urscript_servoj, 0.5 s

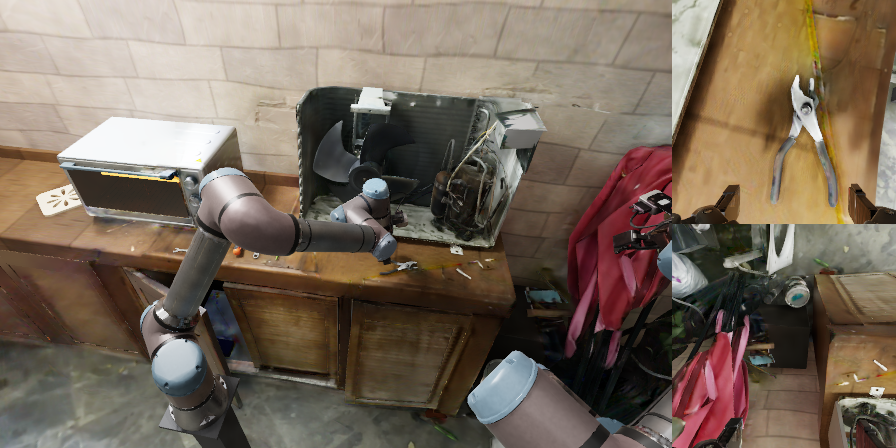R joints 45 -128 111 -95 -70 -42, 371 -535 422, 49 -1 -87, -1 100 -2, 88. L joints 44 -54 86 -131 -95 210, 583 35 58, 5 -17 -98, -97 -25 0, 87. Camera -341 33 1069, 71 14 -69, 19 -98 0
servoj([0.7786, -2.2257, 1.9339, -1.6575, -1.2285, -0.7344]) # right
rq_move(0) # right
servoj([0.7677, -0.9463, 1.5015, -2.2880, -1.6623, 3.6615]) # left
rq_move(1) # left

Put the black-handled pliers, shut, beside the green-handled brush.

servoj([0.7619, -0.9386, 1.4956, -2.2839, -1.6690, 3.6684]) # left
rq_move(2) # left
